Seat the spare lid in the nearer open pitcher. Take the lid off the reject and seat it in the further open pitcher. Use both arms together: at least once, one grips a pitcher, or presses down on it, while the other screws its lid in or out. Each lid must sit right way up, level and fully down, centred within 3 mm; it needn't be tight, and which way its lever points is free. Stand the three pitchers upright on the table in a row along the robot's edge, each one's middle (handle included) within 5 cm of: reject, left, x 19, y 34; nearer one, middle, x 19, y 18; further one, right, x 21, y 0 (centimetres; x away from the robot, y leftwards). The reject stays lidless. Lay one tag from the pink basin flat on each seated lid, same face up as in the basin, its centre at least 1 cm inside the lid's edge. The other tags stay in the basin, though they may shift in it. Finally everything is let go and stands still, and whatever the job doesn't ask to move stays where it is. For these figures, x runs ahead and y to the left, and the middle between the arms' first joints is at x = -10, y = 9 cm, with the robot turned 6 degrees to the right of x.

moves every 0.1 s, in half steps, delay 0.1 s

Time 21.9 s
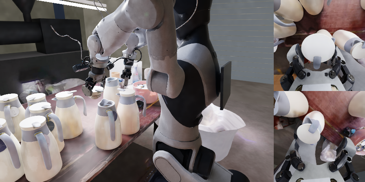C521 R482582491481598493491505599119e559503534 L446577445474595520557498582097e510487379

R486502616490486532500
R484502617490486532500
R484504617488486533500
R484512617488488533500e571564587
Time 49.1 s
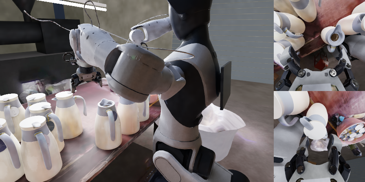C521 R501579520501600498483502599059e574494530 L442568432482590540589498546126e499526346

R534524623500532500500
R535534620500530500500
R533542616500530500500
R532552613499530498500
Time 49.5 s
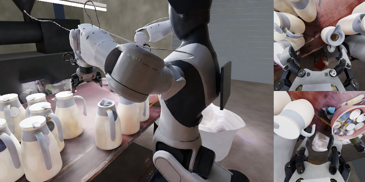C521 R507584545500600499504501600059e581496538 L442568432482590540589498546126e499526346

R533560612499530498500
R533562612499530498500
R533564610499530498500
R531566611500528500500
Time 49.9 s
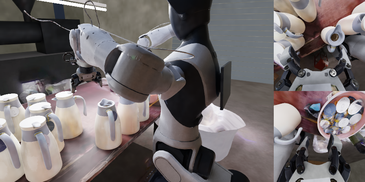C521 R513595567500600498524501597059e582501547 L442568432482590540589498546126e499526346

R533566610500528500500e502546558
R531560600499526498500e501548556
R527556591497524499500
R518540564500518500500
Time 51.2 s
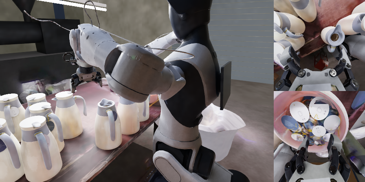C521 R521616596499600498548502588059e581514562 L442568432482590540589498546126e499526346

R506546498
R506526498
R502510499
R502504499
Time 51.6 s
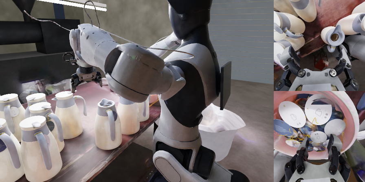C521 R522623595500600498548502588059e579517564 L442568432482590540589498546126e499526346

hold
hold
R502502499500500500483
R502502499500500500483
R501502497500500500489
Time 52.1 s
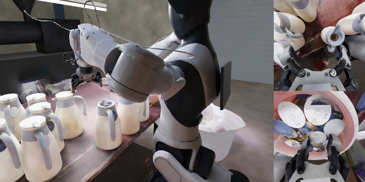C521 R522623596499600498548502588050e579517564 L442568432482590540589498546126e499526346

R503502497
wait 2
R501502497499500498506
hold
R501492497
R501480497
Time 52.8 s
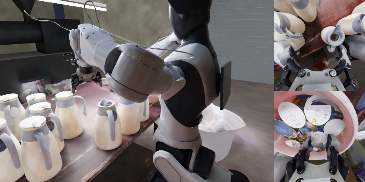C521 R522623596500600499548501588047e579517563 L442568432482590540589498546126e499526346

R500456500
R497436503
R495444504
R494458502
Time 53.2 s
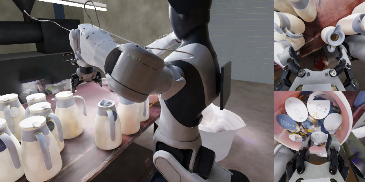C521 R523616595501600498548501588047e581514562 L442568432482590540589498546126e499526346

R496478502
R494488502
R496494502
R496494502
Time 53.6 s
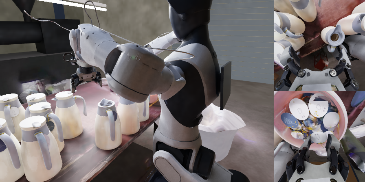C521 R522612595500600498548501587047e582512561 L442568432482590540589498546126e499526346

R496494500
R497494499
R497494499
R496494502
R496494502
R498496501
R497496499
R496496500
R496494502
R496494502
R495486487
R490480472500496500500
R483458438501492502500
R476442410501492502500
R471430389501488502500
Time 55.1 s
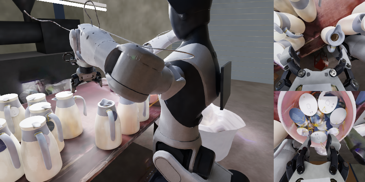C521 R521608587501600498547502588047e583509557 L442568432482590540589498546126e499526346

R471426382501488502500
R471424378501488502500e515464457
R471424378503486501500e510470457
R469426374501486502500
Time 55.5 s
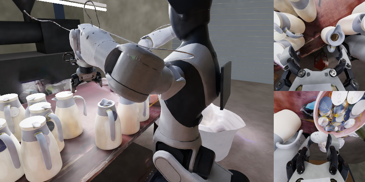C521 R516594563501600498541502591047e585501548 L442568432482590540589498546126e499526346

R470428376501486502500
R469440374501486502500
R468448370503486501500
R473472377503486501500
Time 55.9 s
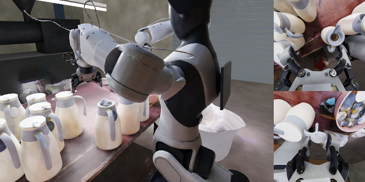C521 R510582537501600497533502594047e584496538 L442568432482590540589498546126e499526346

R473490388501488502500
R485514426501492502500
R491528456
R496532480
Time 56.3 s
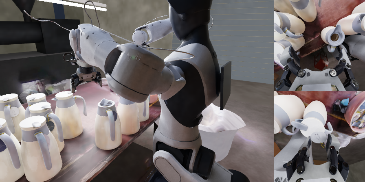C521 R506581519500600498527502596047e579494531 L442568432482590540589498546126e499526346

R499532492
R501518497
R501506497
hold
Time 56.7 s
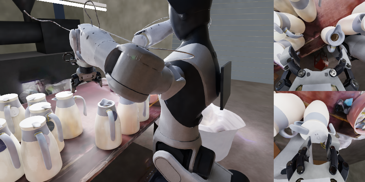C521 R506586517500600498526502596047e577494532 L442568432482590540589498546126e499526346

hold
R497498499500500500514
R497498499500500500514
R499498498500500500509
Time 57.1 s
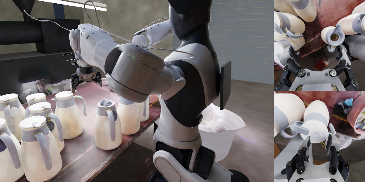C521 R505586517500600498526502596054e576494531 L442568432482590540589498546126e499526346

hold
hold
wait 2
R500482500
R500466500
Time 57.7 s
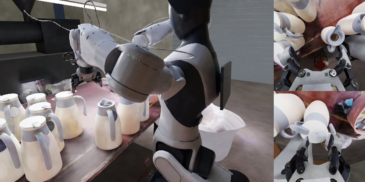C521 R506586517501600498526502596059e577494531 L442568432482590540589498546126e499526346

R497450503500494506500
R497440508498488510500
R502452521493474525500
R504468531487462538500
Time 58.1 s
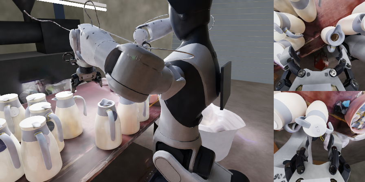C521 R506577518495600496519504598059e583494533 L442568432482590540589498546126e499526346

R513474536483454544500
R513476542481448549500
R515476541479446550500
R517476541479446550500
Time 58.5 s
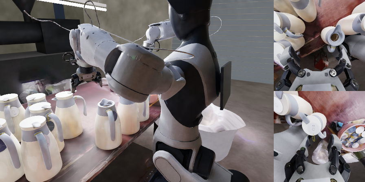C521 R507571526468592479479515597059e604503550 L442568432482590540589498546126e499526346

R515474541479446550500
R515474541479448550500
R511476541481452547500
R510478539481454543500
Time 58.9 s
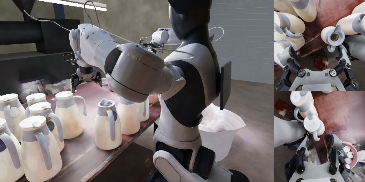C521 R509566535452573451437510577059e618524565 L442568432482590540589498546126e499526346

R506484530486470530500
R502490521490484517500e498550520
R501494508495492509500e495530513
R500500504
